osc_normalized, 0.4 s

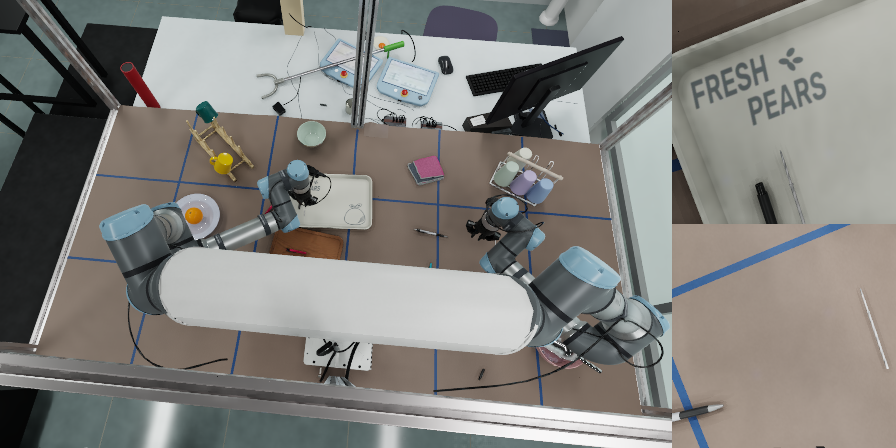R 405 -528 138, 0 -1 -100, -38 -92 1, 26. L 526 197 59, 0 0 -100, -31 -95 0, 20. Camera -146 8 1650, 35 2 -94, 8 -100 1

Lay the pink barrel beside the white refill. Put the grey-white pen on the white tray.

[-0.001, 0.050, -0.021, 0.000, 0.000, -0.027, 0.40, -0.138, 0.024, -0.004, -0.001, -0.002, -0.280, 0.55]
